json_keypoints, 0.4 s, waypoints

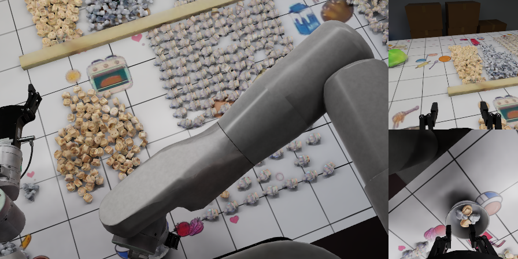R 218 41 59, -1 1 -100, 60 80 0, 29. L 563 210 155, 95 -18 -27, -18 -98 1, 70. Camera 110 7 877, 34 -13 -93, -36 -93 0
{"right": {"points": [218.3, 40.0, 178.6, 202.9, 21.3, 58.6, 232.4, 60.5, 58.7]}, "left": {"points": [449.3, 231.1, 187.6, 554.8, 165.7, 155.8, 570.9, 254.3, 154.6]}}

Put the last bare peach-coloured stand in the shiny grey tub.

{"right": {"points": [258.8, -111.1, 175.0, 253.0, -135.8, 55.0, 263.7, -86.8, 54.9]}}
